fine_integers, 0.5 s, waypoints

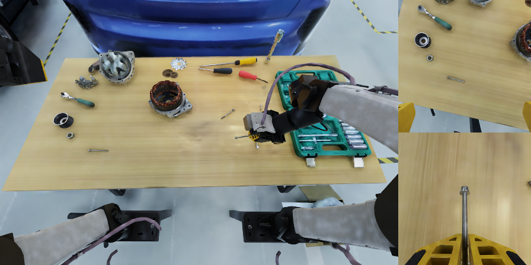R 269 -169 76, 2 56 -83, 99 9 9, 4. L 244 334 352, 44 11 -89, 25 -97 0, 94. Camera 59 5 557, 41 0 -91, 1 -100 0
26948,-16881,7624,-17830,-20168,-6418,390,24434,33411,35156,-29748,-3793,-7122,9400

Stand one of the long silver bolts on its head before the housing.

28487,-12459,10712,-17624,-23500,-5649,0,23544,35323,36251,-29245,-4751,-7505,9400
